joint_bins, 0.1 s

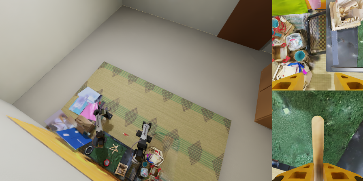R joints 37 108 90 -64 5 17, 312 -85 109, 15 1 -99, 35 -94 4, 7. L joints 14 78 99 -83 5 11, 278 361 309, 48 3 -88, 2 -100 -2, 32. Camera 327 378 1814, -42 -24 -87, -49 87 0

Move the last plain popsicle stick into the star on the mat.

133 137 142 122 128 129 0 128 128 128 128 128 128 86
